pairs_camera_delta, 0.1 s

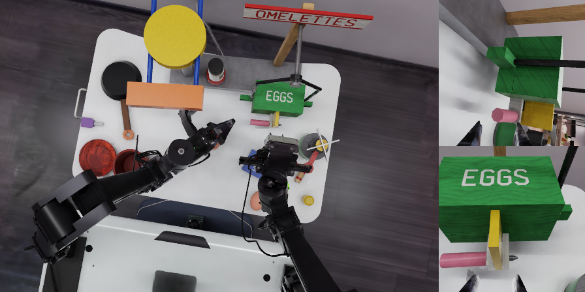R 142 -17 876, 11 -83 55, 99 13 -2, 25. L 24 -57 902, 74 -55 38, 34 -17 -92, 26. Camera 999, 0 -5 -100

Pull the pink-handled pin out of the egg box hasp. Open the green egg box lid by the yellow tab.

R: position x=+0 y=+0 z=+0 rotation rx=+0.1 ry=+0.0 rz=+0.0 grip=-1 | L: position x=+20 y=+8 z=+6 rotation rx=-23.5 ry=+12.1 rz=-0.3 grip=-1
